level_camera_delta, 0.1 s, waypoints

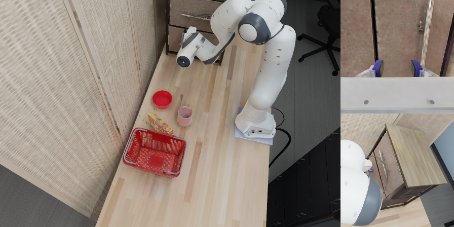R 135 1002 1130, 23 34 91, -8 94 -33, 50. Camera 1226, 0 85 53, 100 0 0

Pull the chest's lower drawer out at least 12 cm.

R500526484501504500499
